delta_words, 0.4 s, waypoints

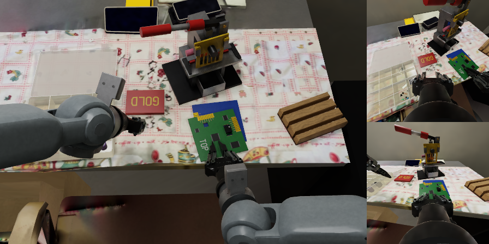R 86 860 396, -11 53 84, 99 2 12, 16. L -122 797 428, 16 87 47, 95 0 -33, 41. Camera 876, 0 88 47, 100 0 0

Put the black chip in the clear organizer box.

R right 6 down 11 near 6 tipnear 2 tipright 1 close 1 L right 47 down 3 away 3 cw 12 close 1
